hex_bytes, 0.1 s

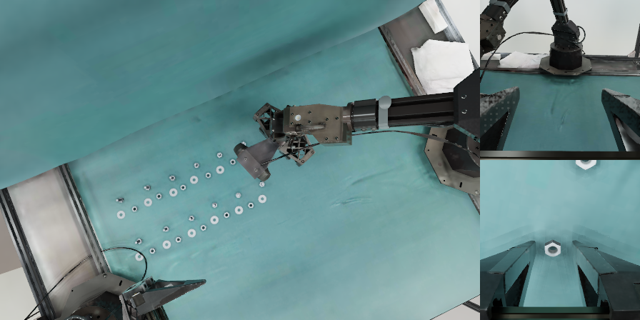R 99 747 129, 1 100 1, -68 0 73, 27. L -45 453 -161, 89 -3 45, 45 -1 -89, 62. Camera 760, 0 99 11, 100 0 0

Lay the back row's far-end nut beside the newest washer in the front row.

7FB807804803809800FFF800800800800800800000
